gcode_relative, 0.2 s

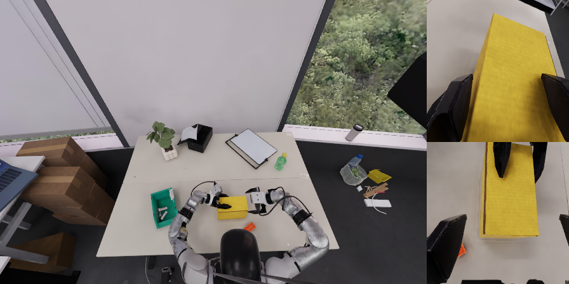R 295 -83 181, 12 71 -69, 97 7 24, 84. L 321 11 114, 2 -92 -40, -92 -18 36, 61. Camera -57 70 1039, 65 3 -76, 3 -100 -1

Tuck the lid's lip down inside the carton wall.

T2 G91 G1 X1.0 Y7.7 Z13.8 A0.5 B0.6 C0.1 S71.6
